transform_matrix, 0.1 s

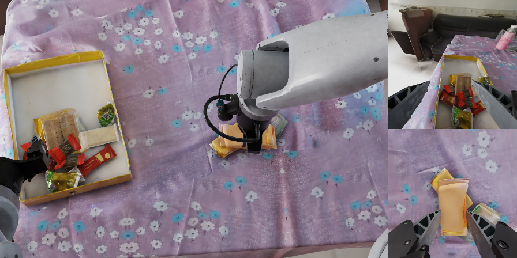R 329 -241 32, 0 0 -100, 88 -48 0, 42. L 452 186 168, 80 -15 -58, -16 -99 4, 83. Camera 100 2 825, 34 -17 -93, -44 -90 0
right matrix: 0.479 0.878 0.000 0.329 0.878 -0.479 0.002 -0.241 0.002 -0.001 -1.000 0.032; gripper: 0.042
left matrix: 0.582 -0.158 0.798 0.452 -0.060 -0.987 -0.152 0.186 0.811 0.041 -0.584 0.168; gripper: 0.083

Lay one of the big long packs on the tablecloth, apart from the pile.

right matrix: 0.479 0.878 -0.001 0.328 0.878 -0.479 0.002 -0.241 0.001 -0.002 -1.000 0.041; gripper: 0.036
